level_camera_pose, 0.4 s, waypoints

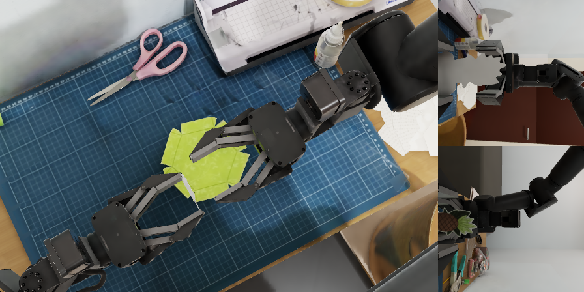R -12 634 103, -86 0 -51, -51 0 86, 55. L -45 680 81, 86 0 51, 51 0 -86, 50. Camera 836, 0 98 22, 100 0 0
R497659276414500449449500586055 L489670270586500551551500414050

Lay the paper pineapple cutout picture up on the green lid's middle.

R490659273414500449449500586056 L489670270586500551551500414040
